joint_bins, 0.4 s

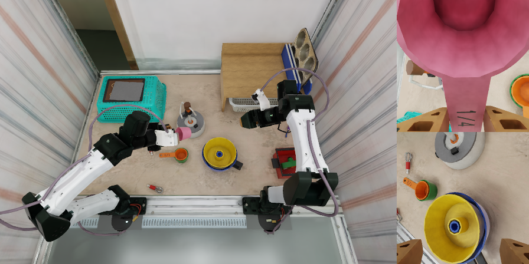R joints -2 78 79 -75 -39 -17, 272 -210 242, 24 61 -75, 42 -76 -49, 55. L joints -40 57 55 -37 8 54, 227 91 233, 51 -58 -63, -81 -8 -58, 23. Camera -168 -28 960, 48 1 -88, 0 -100 -1

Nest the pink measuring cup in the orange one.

107 132 117 142 151 135 135 121 154 149 94 111 122 0
